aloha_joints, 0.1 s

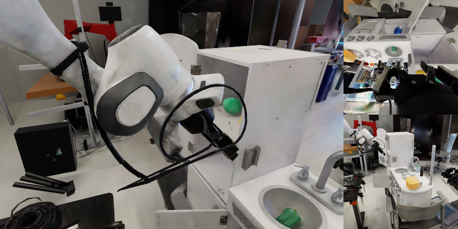R joints -1 3 5 -137 -11 177 8, 641 58 445, 63 4 -78, -11 99 -3, 73. Camera 404 -304 733, 24 87 -43, 96 -27 0
[-0.023, 0.048, 0.091, -2.389, -0.190, 3.085, 0.141, 0.82]

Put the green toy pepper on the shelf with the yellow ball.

[-0.045, 0.091, 0.066, -2.314, -0.215, 3.006, 0.134, 0.83]
